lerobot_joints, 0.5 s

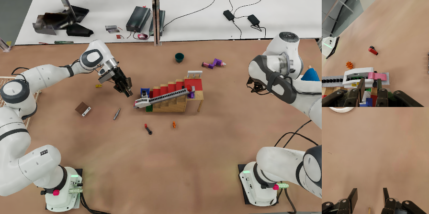R joints -12 -26 16 -144 8 119 82, 403 -483 286, 0 0 -100, -99 -12 1, 48. L joints 32 84 -76 -88 27 98 154, 471 176 122, -67 -49 -56, 0 75 -66, 25. Camera -157 -10 1206, 44 0 -90, -2 -100 -1
{"right_j1.pos": -11.8, "right_j2.pos": -25.9, "right_j3.pos": 16.0, "right_j4.pos": -144.3, "right_j5.pos": 8.2, "right_j6.pos": 119.1, "right_j7.pos": 82.1, "right_grip.pos": 55, "left_j1.pos": 31.8, "left_j2.pos": 83.9, "left_j3.pos": -75.6, "left_j4.pos": -88.5, "left_j5.pos": 27.1, "left_j6.pos": 97.8, "left_j7.pos": 153.7, "left_grip.pos": 29}

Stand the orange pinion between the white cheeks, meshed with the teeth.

{"right_j1.pos": -11.8, "right_j2.pos": -25.9, "right_j3.pos": 16.0, "right_j4.pos": -144.3, "right_j5.pos": 8.2, "right_j6.pos": 119.1, "right_j7.pos": 82.1, "right_grip.pos": 54, "left_j1.pos": 31.6, "left_j2.pos": 83.9, "left_j3.pos": -75.5, "left_j4.pos": -88.2, "left_j5.pos": 26.6, "left_j6.pos": 97.7, "left_j7.pos": 153.9, "left_grip.pos": 29}
